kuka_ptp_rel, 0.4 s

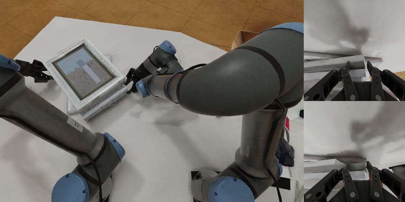R joints -56 -124 -108 -28 137 103, 470 139 56, -31 68 -67, -91 -42 0, 50. L joints -34 -125 -89 -81 56 -51, 551 560 62, 27 -61 -75, 91 41 0, 51. Camera 79 -5 754, 42 1 -91, 2 -100 0

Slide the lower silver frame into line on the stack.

R: PTP_REL {A1 -1.36, A2 0.24, A3 0.11, A4 -2.47, A5 -0.01, A6 -2.62}
R: GRIP(50.1)
L: PTP_REL {A1 0.78, A2 0.11, A3 -0.66, A4 1.70, A5 0.03, A6 -1.73}
L: GRIP(50.5)
